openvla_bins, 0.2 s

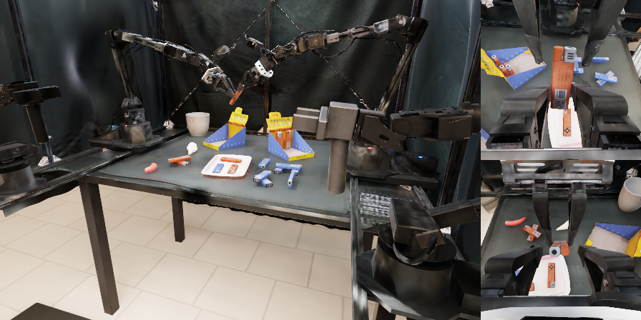R 8 -259 1013, -77 46 45, 35 -29 89, 45. L -24 -238 1031, 76 64 -8, -30 24 -92, 24. Camera 350, 0 -95 -32

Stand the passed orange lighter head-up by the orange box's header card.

128 128 128 128 128 128 6 128 128 129 127 127 128 0
